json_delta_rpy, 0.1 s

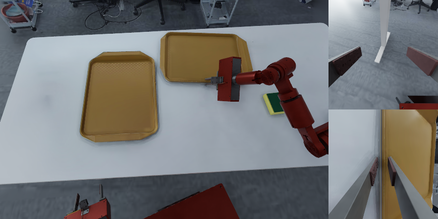R 717 -253 35, 57 15 -81, 80 -32 50, 19. L 489 395 -164, 75 -1 -66, 1 -100 2, 94. Base. Camera 373 130 711, 38 -19 -90, -37 -93 4

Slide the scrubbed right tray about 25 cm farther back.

{}
